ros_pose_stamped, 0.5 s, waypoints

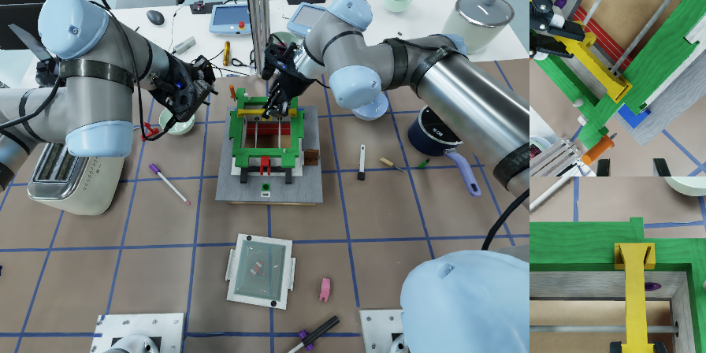R 626 -10 250, 1 53 -85, 100 -3 -1, 20. L 604 125 346, 42 -29 -86, -53 69 -49, 28. Camera 182 -28 795, 41 4 -91, -2 -100 -6
right_pose: {position: {x: 0.6264, y: -0.0104, z: 0.2505}, orientation: {x: -0.692, y: -0.667, z: -0.195, w: 0.196}}
right_gripper: {position: 0.0202}
left_pose: {position: {x: 0.6041, y: 0.1252, z: 0.3459}, orientation: {x: -0.328, y: 0.906, z: -0.216, w: 0.156}}
left_gripper: {position: 0.0279}

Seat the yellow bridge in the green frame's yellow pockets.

right_pose: {position: {x: 0.6264, y: -0.0103, z: 0.2480}, orientation: {x: -0.691, y: -0.667, z: -0.195, w: 0.197}}
right_gripper: {position: 0.0000}
left_pose: {position: {x: 0.6041, y: 0.1250, z: 0.3461}, orientation: {x: -0.328, y: 0.906, z: -0.216, w: 0.156}}
left_gripper: {position: 0.0274}
